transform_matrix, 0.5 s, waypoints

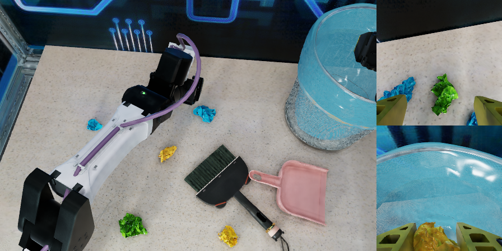R 627 -345 272, 82 -8 -57, -10 -100 0, 34. L 619 58 108, 74 -15 -66, -20 -98 0, 60. Camera 167 7 759, 44 3 -90, 9 -100 1
right matrix: 0.567 -0.096 0.818 0.627 -0.056 -0.995 -0.079 -0.345 0.822 -0.001 -0.569 0.272; gripper: 0.034
left matrix: 0.642 -0.200 0.740 0.619 -0.135 -0.980 -0.148 0.058 0.755 -0.005 -0.656 0.108; gripper: 0.060

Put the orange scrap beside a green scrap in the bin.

right matrix: 0.664 -0.064 0.745 0.622 -0.035 -0.998 -0.055 -0.342 0.747 0.010 -0.665 0.239; gripper: 0.029
left gripper: 0.059
